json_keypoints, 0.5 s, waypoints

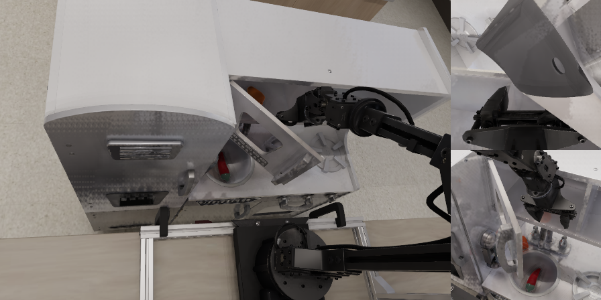R 264 -62 281, 37 -16 -92, 1 99 -17, 49. Camera -10 250 729, 40 -31 -86, -9 -95 30
{"arm": {"points": [219.3, -43.7, 390.7, 263.4, -96.4, 286.5, 263.8, -28.6, 275.1]}}

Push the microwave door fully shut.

{"arm": {"points": [178.6, -1.2, 482.9, 229.5, -45.2, 377.6, 226.3, 23.7, 370.2]}}
